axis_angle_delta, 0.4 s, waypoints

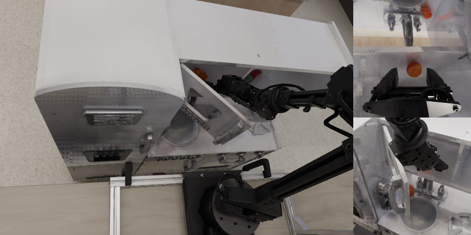R 305 -33 254, 67 24 -70, -22 97 12, 49. Camera -10 250 729, 40 -31 -86, -9 -95 30

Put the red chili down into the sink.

position: -3.3 -5.6 2.0; rotation: 0.38 -0.25 -0.89 13.8; gripper: 4.9
